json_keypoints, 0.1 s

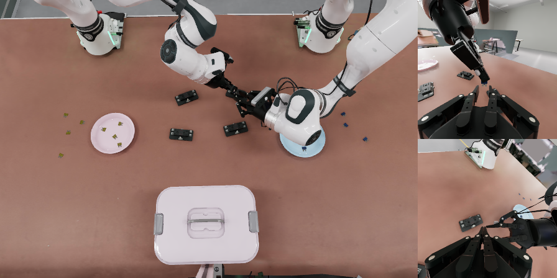R 321 101 128, -12 60 -79, 69 62 37, 3. L 342 122 104, -67 -63 -39, -70 72 4, 29. Camera 869 28 1034, -35 -3 -94, -1 100 -2
{"right": {"points": [335.9, 28.5, 222.1, 313.0, 93.8, 123.4, 328.9, 108.2, 131.9]}, "left": {"points": [422.5, 198.0, 150.1, 324.7, 139.7, 104.9, 359.1, 104.4, 102.8]}}

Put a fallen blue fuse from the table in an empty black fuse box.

{"right": {"points": [344.8, -6.8, 225.8, 325.3, 57.1, 125.5, 341.2, 67.9, 131.4]}, "left": {"points": [453.3, 190.4, 158.0, 360.3, 128.8, 107.4, 397.0, 97.4, 101.5]}}
